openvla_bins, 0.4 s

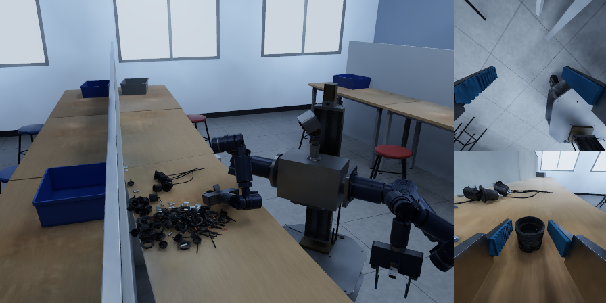R -84 208 1870, -45 -4 89, 89 -17 43, 51. L 579 488 1318, -4 97 24, -87 -15 47, 92. Base. Head -58 32. Camera 871, 0 -94 -34

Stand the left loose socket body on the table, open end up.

128 118 124 128 128 129 139 128 128 128 128 128 128 254 128 128 128 128 128
